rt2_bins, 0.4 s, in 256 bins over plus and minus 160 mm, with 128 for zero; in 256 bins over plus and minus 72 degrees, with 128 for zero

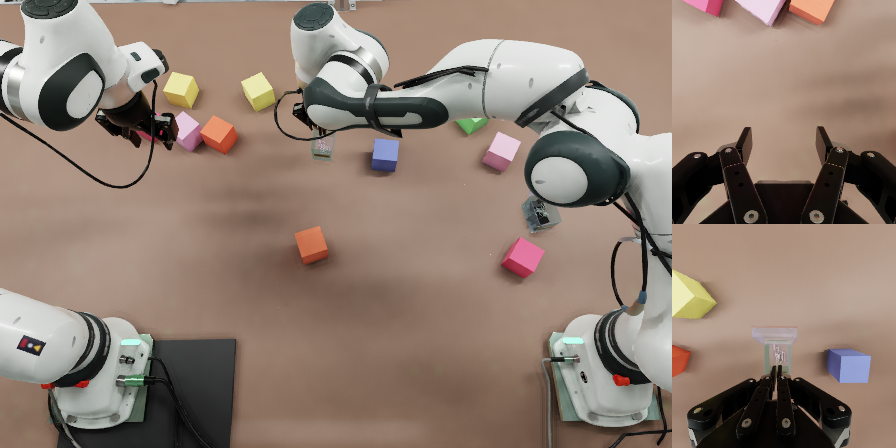R 498 57 96, 0 -1 -100, -13 -99 1, 6. L 380 391 241, 0 0 -100, -12 -99 0, 63. Camera -95 17 1036, 35 1 -94, 0 -100 -1

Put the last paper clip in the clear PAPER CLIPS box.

0 127 129 102 128 128 126 255 128 128 128 128 128 128 76
